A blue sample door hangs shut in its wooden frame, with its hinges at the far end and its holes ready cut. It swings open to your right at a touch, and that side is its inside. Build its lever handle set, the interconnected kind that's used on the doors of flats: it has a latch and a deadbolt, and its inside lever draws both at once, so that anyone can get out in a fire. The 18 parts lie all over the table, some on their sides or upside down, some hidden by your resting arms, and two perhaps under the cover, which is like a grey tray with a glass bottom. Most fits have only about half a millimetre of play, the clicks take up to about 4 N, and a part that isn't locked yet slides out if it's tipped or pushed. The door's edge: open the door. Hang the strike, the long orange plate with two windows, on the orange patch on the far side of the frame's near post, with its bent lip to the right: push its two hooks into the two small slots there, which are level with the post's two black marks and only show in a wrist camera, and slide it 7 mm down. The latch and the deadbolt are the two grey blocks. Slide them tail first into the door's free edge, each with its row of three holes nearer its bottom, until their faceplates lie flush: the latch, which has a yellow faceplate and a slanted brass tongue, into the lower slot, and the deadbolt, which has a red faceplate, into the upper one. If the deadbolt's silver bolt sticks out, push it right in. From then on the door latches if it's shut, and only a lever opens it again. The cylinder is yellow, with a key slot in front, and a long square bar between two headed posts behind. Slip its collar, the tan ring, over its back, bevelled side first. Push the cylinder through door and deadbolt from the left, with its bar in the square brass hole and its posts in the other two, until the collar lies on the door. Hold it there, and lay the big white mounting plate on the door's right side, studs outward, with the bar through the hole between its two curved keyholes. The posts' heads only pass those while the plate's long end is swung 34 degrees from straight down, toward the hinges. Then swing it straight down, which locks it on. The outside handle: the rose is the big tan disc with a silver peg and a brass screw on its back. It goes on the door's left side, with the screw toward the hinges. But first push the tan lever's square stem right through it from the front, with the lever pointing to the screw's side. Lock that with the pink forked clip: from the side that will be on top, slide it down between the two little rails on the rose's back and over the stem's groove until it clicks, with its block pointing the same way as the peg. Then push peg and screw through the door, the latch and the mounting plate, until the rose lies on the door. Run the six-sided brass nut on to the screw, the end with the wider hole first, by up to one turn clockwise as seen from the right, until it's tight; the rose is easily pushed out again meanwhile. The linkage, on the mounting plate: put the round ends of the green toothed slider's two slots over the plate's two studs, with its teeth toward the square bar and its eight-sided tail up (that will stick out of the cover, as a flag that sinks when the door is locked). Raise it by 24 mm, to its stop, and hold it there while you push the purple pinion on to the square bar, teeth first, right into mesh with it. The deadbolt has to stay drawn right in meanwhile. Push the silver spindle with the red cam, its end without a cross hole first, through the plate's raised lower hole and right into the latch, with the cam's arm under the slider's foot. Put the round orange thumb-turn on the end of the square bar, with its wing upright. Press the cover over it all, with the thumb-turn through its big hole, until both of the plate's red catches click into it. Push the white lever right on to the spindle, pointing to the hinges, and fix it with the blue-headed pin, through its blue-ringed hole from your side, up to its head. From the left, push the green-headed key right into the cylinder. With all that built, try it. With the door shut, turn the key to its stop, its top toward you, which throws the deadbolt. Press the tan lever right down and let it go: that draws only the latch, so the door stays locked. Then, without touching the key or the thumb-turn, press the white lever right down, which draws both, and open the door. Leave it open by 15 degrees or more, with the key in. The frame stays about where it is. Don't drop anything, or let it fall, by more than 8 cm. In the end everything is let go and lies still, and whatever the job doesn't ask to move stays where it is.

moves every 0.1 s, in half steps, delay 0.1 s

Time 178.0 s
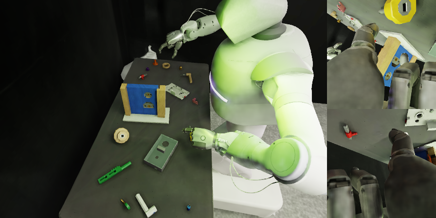C546 R504666540464593490593534485079e619605549 L536688389483578560402489486062e579602303

R501516521495512497500 L513520491506492493500
R502512517495510497500 L510514492503494495500e506510500
R502514517495508497500 L510510494503496497500e513510497
R501518519495510497500 L510512492501496496500
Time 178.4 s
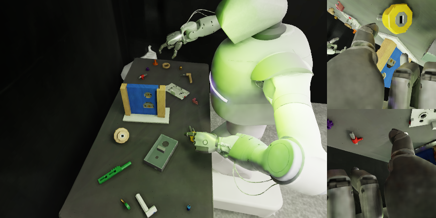C546 R505669544466593488592531477079e618604550 L538691388483576562402494480062e578603304

R501518519495510497500 L508512494503494497500
R503518519495510497500 L508512494503494497500
R503518521493510496500 L508512494503496497500
R500514516495508497500 L505510495503496497500
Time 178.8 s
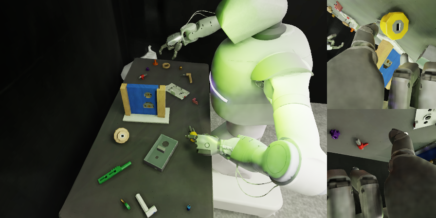C546 R506673548468594487591527469079e616604550 L540693386482575563403497477062e578604304

R500514515497508497500 L504504499e515506498
R502518517495510497500 Le520504495
R504520518495512497500 L505502497
R501520519495512497500
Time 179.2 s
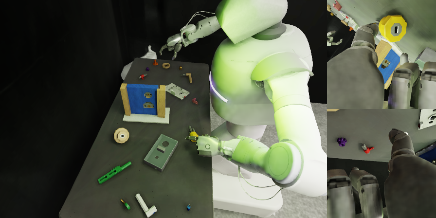C546 R506677552469594485589523461079e614603551 L540694386482575564403498475062e580605303

R501520519493510496500e481486503
R502516515495508497500
R502518515497508497500
R502520517495510497500
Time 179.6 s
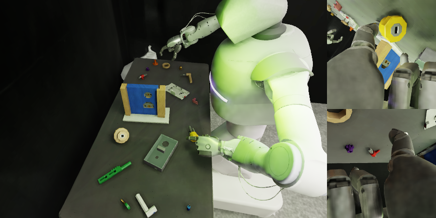C546 R506681556470594483587519454079e611601551 L540694386482575564403498475062e580605303

R504520518495512495500
R503520519495512495500
R503520519495510497500
R502518515495508497500 Le513504497
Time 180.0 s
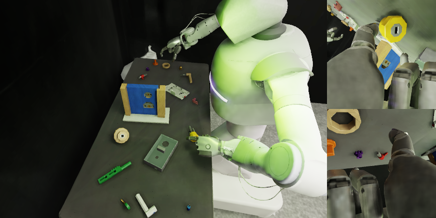C546 R507685560472594482583514446079e607599552 L540694386482575564403498475062e580605303

R503516513495508497500 Le513504497
R501516513497508497500 L502502499
R501514511497506497500
R501512511497506497500
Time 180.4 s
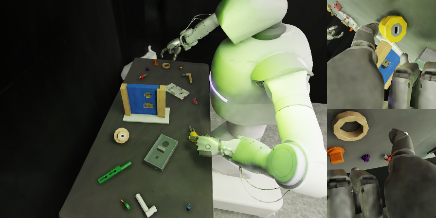C546 R508688563473594481580511441079e603597552 L540694386482575564403498475062e582606303

R501512511496506499500
R502512509498506499500
R502510507499504498500
R500508506499504498500
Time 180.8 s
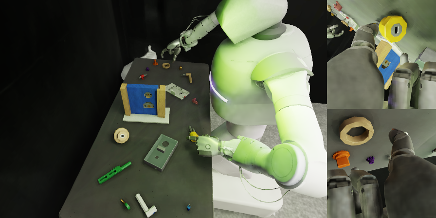C546 R508691565473594480577508437079e599596552 L540694386482575564403498475062e582606303

R500508506499504498500
R501506504
R501504502498502499500
R501506504
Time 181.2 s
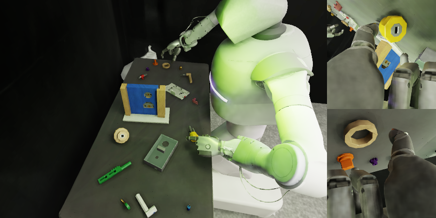C546 R508692566474594480576507435079e597595552 L540694386482575564403498475062e582606303

R501506504498502499500
R501506504499504498500 Le511502499
R501506504 Le513502497
R501506504498502499500 L504502499
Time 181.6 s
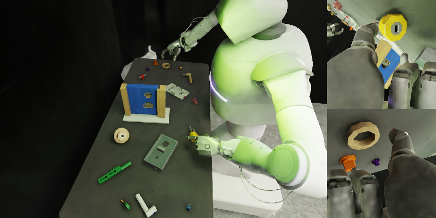C546 R508694567474594479574506433079e595595551 L540694386482575564403498475062e582606303

R501504504
R499504504498502499500
R499506504498504499500
R501506504
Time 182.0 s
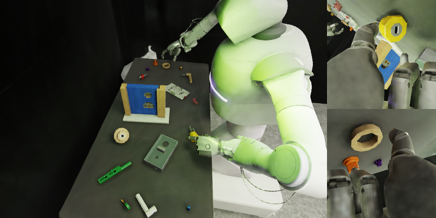C546 R509695568474594478573504432079e594595551 L540694386482575564403498475062e583606303

R501506504499502498500
hold
hold
hold
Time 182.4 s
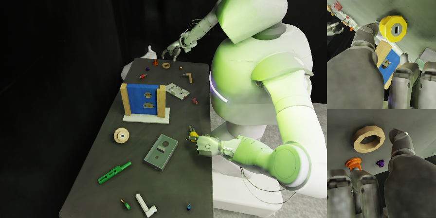C546 R509696569474594478572503431079e592595551 L540694386482575564403498475062e583607303

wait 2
L498510506
L496520514
L497512512
L497512512
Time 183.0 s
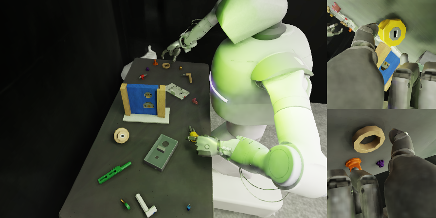C546 R509696569475594478572503431079e592595551 L540696387482575564403498475062e581609304

L494520513
L497514512
L497512512
L496514514e503522505
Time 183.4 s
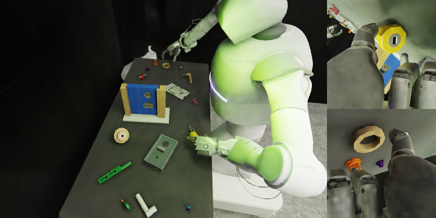C546 R509696569475594478572503431079e592595551 L539699390482575564403498475062e578612305

L497512512498500499500e507520504
L503508503498500499460
L499502502500500500460
L500500500500500500461
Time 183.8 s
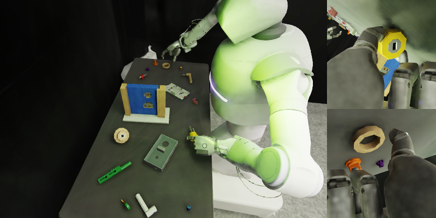C546 R509696569475594478572503431079e592595551 L539701391482576563403498475043e578615306

L500500500500500500461
L500500500500500500461
L498490499
L498478499
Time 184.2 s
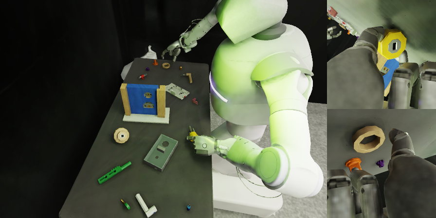C546 R509696569475594478572503431079e592595551 L539701391482576563403498475043e578614306

L498472499
L498472499
L498472499
L498472499
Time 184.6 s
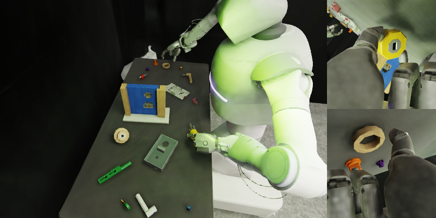C546 R509696569475594478572503431079e592595551 L539696391482576563403498475043e581611304

L498474499
L500486500
L500496500
hold
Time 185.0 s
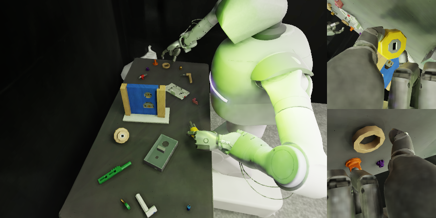C546 R509696569475594478572503431079e592595551 L539692391482576563403498475043e582608303

hold
R497512497
R493522494500502500500
R495516495
R497516495
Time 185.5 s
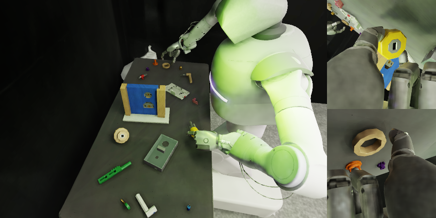C546 R508698568474594478572503430079e588596550 L539692391482576563403498475043e582608303

R496522493
R496516493
R495516495500502500500
R495520495
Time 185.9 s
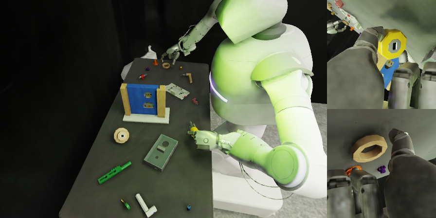C546 R507701567475594478572503430079e585596550 L539692391482576563403498475043e582608303

R496518493
R499508498502500499460
R500500500502500501460
R499498502500500500460
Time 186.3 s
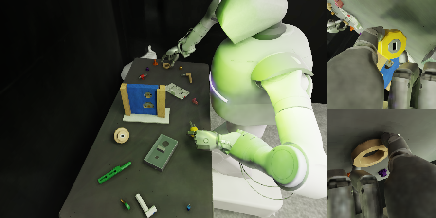C546 R506704566474594478571503430058e582598549 L539692391482576563403498475043e582608303

R499500502500500500460
R500500500500500500460
R500500500500500500460
R500488500
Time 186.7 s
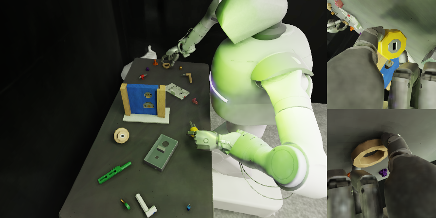C546 R507704566474594478571503430058e582598549 L539692391482576563403498475043e582608303

R500476500
R499472502
R499472502
R499472502
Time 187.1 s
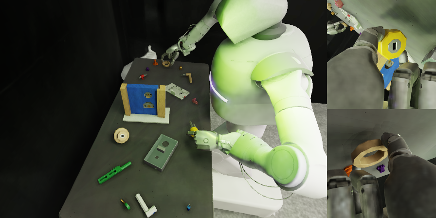C546 R506700566475594478571503430058e586596550 L539692391482576563403498475043e582608303

R500474500
R500474500
R501484502
R501494502
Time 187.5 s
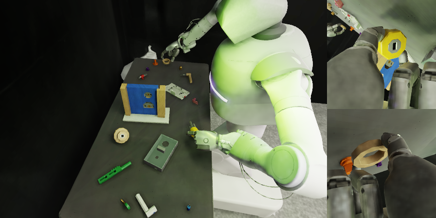C546 R506695566474594478571503430058e592594551 L539692391482576563403498475043e582608303

hold
hold
hold
R500490494 L496490501502500499490
R497480487498498501490 L493480502505502497490
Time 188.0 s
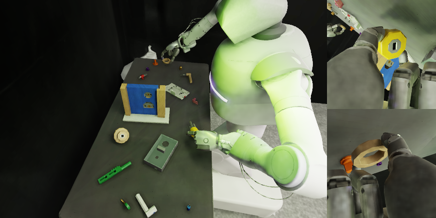C546 R507694566475594478571503430058e593595551 L538691391482575563403498475043e583608303

R497476487 L493476504
R498482491499498502490 L495484503502500499490
R497484489498496501490 L493488502505500497490
R497484481 L490486506507502496490
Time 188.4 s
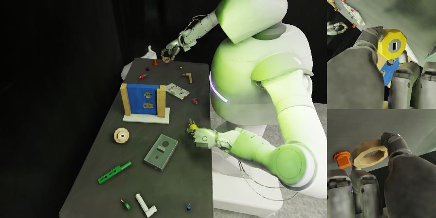C546 R506690563474594476572503431058e599596552 L537687392484574566403500476043e584606302

R496484476498496501490 L488486507507504496490
R497484479495496503490 L488486507507502496490
R497482479495496503490 L488486505507502496490
R497482479496496501490 L490486506507502496490
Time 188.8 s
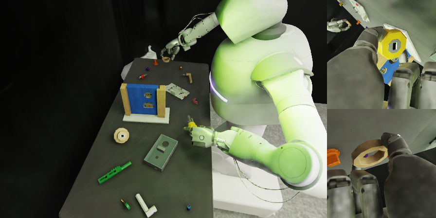C546 R506687559474593474574501433058e602597552 L535684393487571569403504477043e585605302

R497486481498496501490 L490488506505502495490
R497486481498496501490 L490488508505502495490
R497484479498496501490 L488486507507502496490
R495482478498496501490 L488484507507502496490
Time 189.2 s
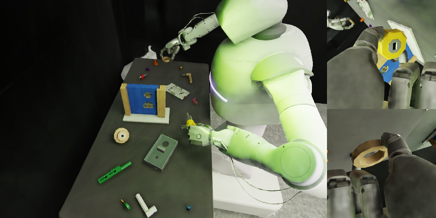C546 R505683554474592470576500436058e606599552 L532681395491567573403509480043e585604302

R497484479496496501490 L488486505507502496490
R497484479495496503490 L488486505507502496490
R497484479495496503490 L488486507507502496490
R496482476498494501490 L488486507507504496490
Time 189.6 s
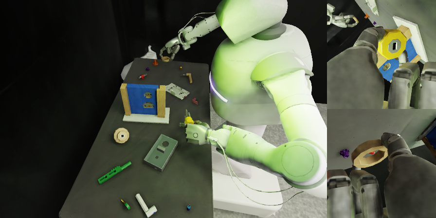C546 R505680549474591467578499438058e609600551 L530678396494563577403513482043e585603302

R495484478498496501490 L490486506507504496490
R497484481496496501490 L490486506507502496490
R497484479 L488486507507502496490
R496482476498496501490 L488486507507502496490
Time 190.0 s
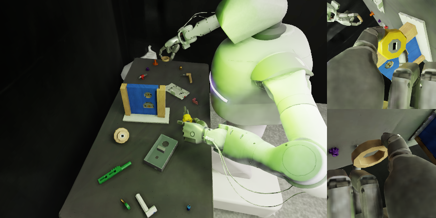C546 R504677545475590464580498440058e611601551 L528675398497560580403516484043e585603302

R497484479497494503490 L488486507507502496490
R497484479495496503490 L488484507507502496490
R498484477496496501490 L490484508507502496490
R496482476496496501490 L490486508507502496490
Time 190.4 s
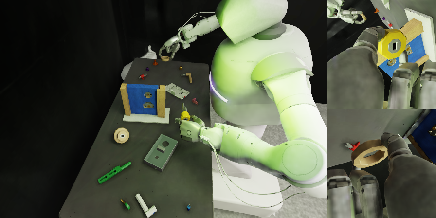C546 R503673540475588460582498443058e612602551 L525672399500555584403521487043e584603302

R497484481498496501490 L490486508507502496490
R497484481498496501490 L488486507507502496490
R497484479496496501490 L488486507509502496490
R496482476496496501490 L490486508509504496490
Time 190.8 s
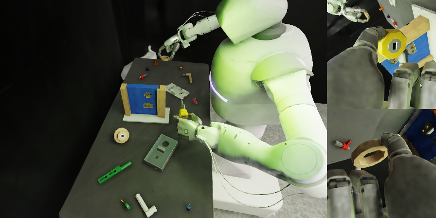C546 R503670535476587457584497446058e613603551 L523669400503550587404524489043e583603302

R496482476496496501490 L490486508507504496490
R497484479495496503490 L488484507507502496490
R497484479497496503490 L488484507507502496490
R496482476498496501490 L488486507507502496490
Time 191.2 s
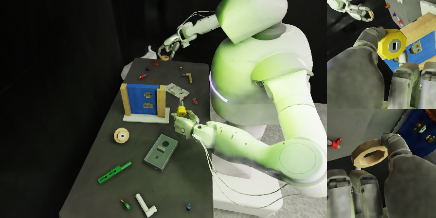C546 R502666530476586454586497449058e613603551 L520665402506545589404527493043e582603303

R497484479496496501490 L490486508507502496490
R497484479496496501490 L490486508507502496490
R495484478496496501490 L490484508507502496490
R495482478496496501490 L490484508509504496490
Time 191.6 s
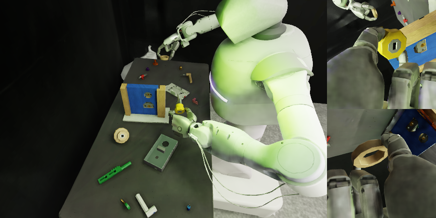C546 R502663525477584451587496452058e613603551 L518662403508540591405531495043e581604303

R498482477498496501490 L488484507510504494490
R498482477497496503490 L487486509508502494490
R496484476495496503490e493490502 L487486509507502496490
R496484476496494501490e491488502 L490484508507502496490
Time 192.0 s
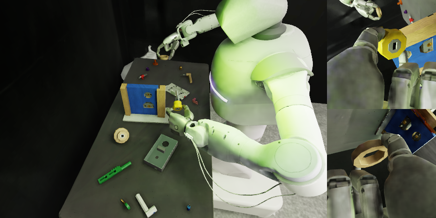C546 R501659521477583448589496454058e613603551 L515659405511534593406534499043e579605303

R497486479498494501490 L490484508507502496490
R497484479496496501490 L490486508507502496490
R498482477496496501490 L490486508507502496490
R496482476498496501490 L488484507509504496490
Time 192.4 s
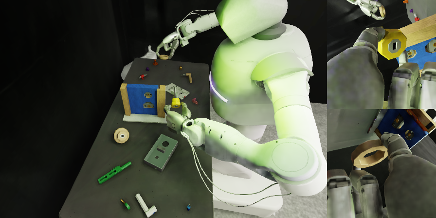C546 R501656516479581445591495458058e612601551 L513656406514529595407537502043e577605304

R495482478496496501490 L488484507509504496490
R496484476496496501490 L490484508507502496490
R496484476495496503490 L490484508507502496490
R495482478495496503490 L488486507507502496490
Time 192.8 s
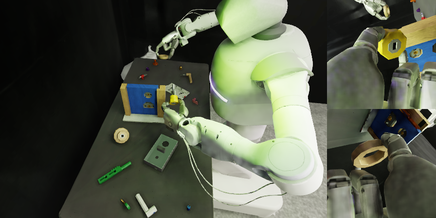C546 R500653511480579442592495461058e610601551 L511653408516523596408539506043e576606305

R497482479498496501490 L488486507507502496490
R498484477498496501490 L490484508507502496490
R498484477496496501490 L490484508509502496490
R496482476496494501490 L489484510509504496490
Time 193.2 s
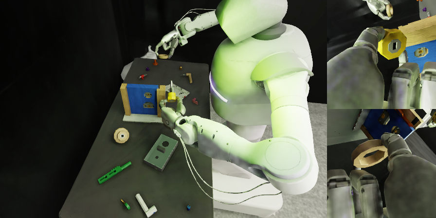C546 R500650507481578440593495463058e610600551 L508650409518518597409541509043e574606305

R496482476498494501490 L489484510508504494490
R496482476498496501490 L488484507508502494490
R497484479496496501490 L488486507507502496490
R497482479495496503490 L488484507509502496490
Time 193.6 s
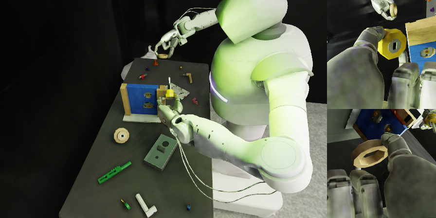C546 R499647502482576438594495467058e608599552 L506647410520511597411544513043e572607306

R495482478495496503490 L490484508509502496490
R495484478496496501490 L490486508507502496490
R496484476498496501490 L490484508507502496490
R496482476498496501490 L488484507507504496490
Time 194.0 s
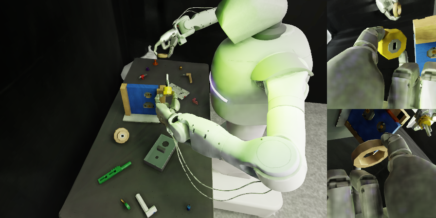C546 R498643497484574435595495470058e606598552 L503644412522504598413546517042e569608308

R498482477496496501490 L488484507507504496490
R498482477495496503490 L490484508509502496490
R496482476495494503490 L490484508509502496490
R496482476496494501490 L489484510508502494490
